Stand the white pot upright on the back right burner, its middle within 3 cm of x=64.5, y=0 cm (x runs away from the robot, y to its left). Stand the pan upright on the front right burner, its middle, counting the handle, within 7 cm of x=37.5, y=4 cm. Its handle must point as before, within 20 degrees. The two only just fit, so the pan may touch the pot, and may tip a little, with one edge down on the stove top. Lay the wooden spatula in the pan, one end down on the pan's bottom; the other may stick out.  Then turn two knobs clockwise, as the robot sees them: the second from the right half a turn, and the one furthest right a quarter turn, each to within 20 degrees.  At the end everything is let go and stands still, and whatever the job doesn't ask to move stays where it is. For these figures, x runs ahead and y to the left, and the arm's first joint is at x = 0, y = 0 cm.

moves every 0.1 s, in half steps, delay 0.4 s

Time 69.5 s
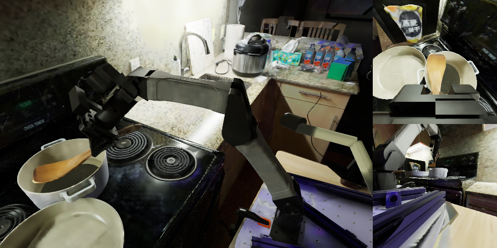C534 R438606367430565471454491588015

R498490500
R498490500
R498490500
R500490502
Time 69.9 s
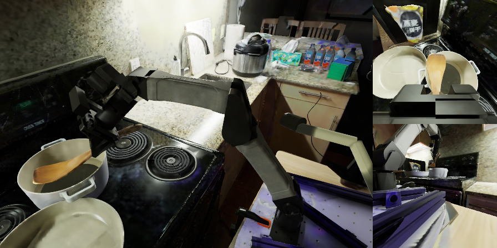C534 R438606366430565470454492588015

R500490502
R498490500
R498492500
R498492500
R500494502
R500494500
R500494502
R500494500
R500496500
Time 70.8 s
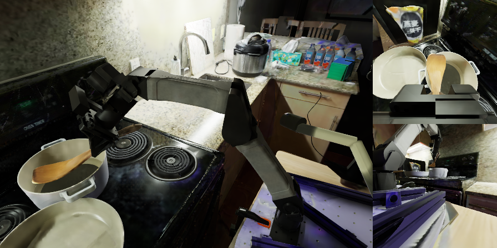C534 R438606366430565470454491588015

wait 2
R504498470500492500490
R508500441500486500490
R512502431502482500490
R515506411502478500490
R513508409502476500490
R511510425502480500490
R510516427502480500490
R511522425502480500490
R511522433502482498490
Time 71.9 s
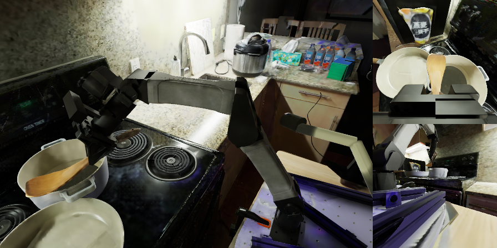C534 R439605355433565464446491584015

R510526427502482500490
R510526431502482500490
R511528439502484500490
R506522454502488500490
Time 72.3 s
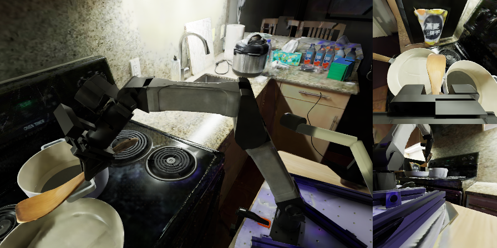C534 R441607343438566458438491578015

R504524468502490502490
R503526478502492502490
R503526480500494502490
R503524480500494502490
